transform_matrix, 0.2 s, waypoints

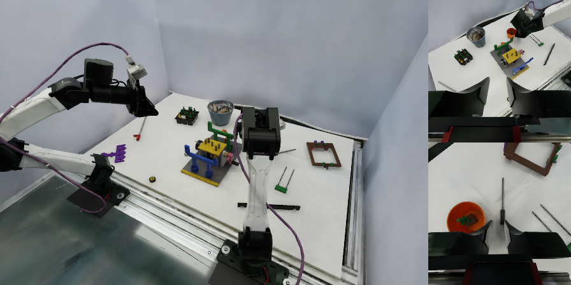R 492 -204 32, 63 -55 -55, -67 -74 -3, 29. L 214 177 292, 79 -50 -36, -54 -84 -3, 44. Camera -290 -340 692, 68 37 -63, 47 -88 -1
right matrix: 0.388 -0.671 0.632 0.492 -0.388 -0.741 -0.549 -0.204 0.836 -0.032 -0.547 0.032; gripper: 0.029
left matrix: 0.285 -0.542 0.791 0.214 -0.218 -0.840 -0.497 0.177 0.934 -0.031 -0.357 0.292; gripper: 0.044

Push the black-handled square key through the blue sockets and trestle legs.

right matrix: 0.378 -0.689 0.618 0.492 -0.365 -0.724 -0.585 -0.217 0.851 -0.004 -0.526 0.021; gripper: 0.030
left matrix: 0.284 -0.542 0.791 0.214 -0.218 -0.840 -0.498 0.177 0.934 -0.031 -0.357 0.292
